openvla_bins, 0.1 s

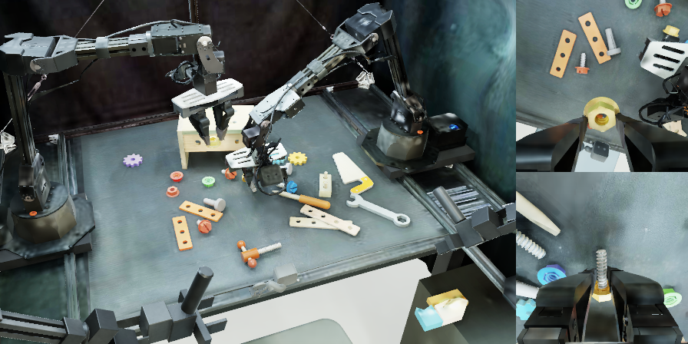R -17 25 1293, -9 69 72, -92 22 -32, 10. L -94 -70 1055, 1 79 61, 77 -39 50, 24. Camera 831, 0 -79 -61

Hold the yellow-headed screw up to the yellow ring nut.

128 128 128 128 128 128 19 128 128 128 128 128 128 81
